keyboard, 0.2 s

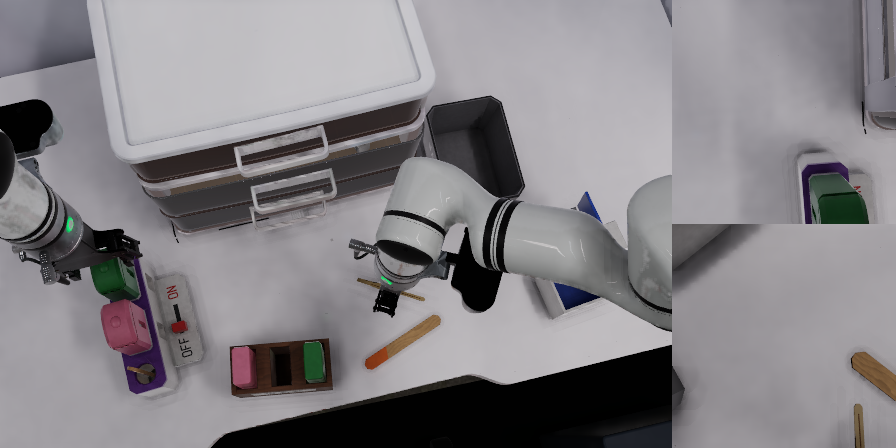R 70 925 179, 0 100 0, -29 0 -96, 7. L -266 791 181, 0 100 0, 96 0 27, 56. Camera 978, 0 96 28, 100 0 0

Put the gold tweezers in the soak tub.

R> r11 x7
